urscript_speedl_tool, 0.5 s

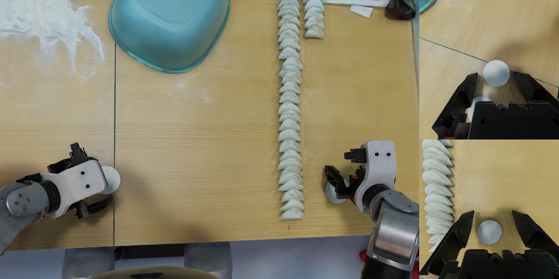R 357 676 40, 0 88 48, 100 0 1, 65. L -81 689 16, 58 78 23, 39 -1 -92, 64. Camera 703, 15 98 13, 99 -15 0

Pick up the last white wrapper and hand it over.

speedl(in_tool([-0.046, -0.001, -0.018, 0.00, 0.01, 0.00]), a=5) # right
rq_move(51) # right
speedl(in_tool([0.000, 0.000, 0.000, 0.00, 0.00, 0.00]), a=5) # left
rq_move(51) # left
